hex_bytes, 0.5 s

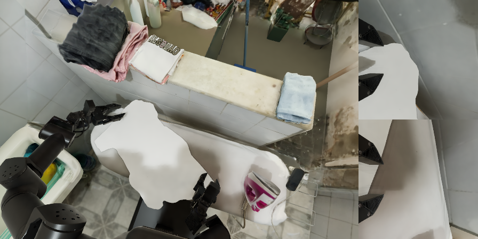R 156 963 4, 37 73 57, 84 0 -54, 51. L -323 966 364, 72 55 42, 50 0 -87, 48. Camera 1012, 0 95 31, 100 0 0

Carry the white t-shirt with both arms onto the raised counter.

7FD7C38228047DB8147F07DA7BA7D78078007F8891
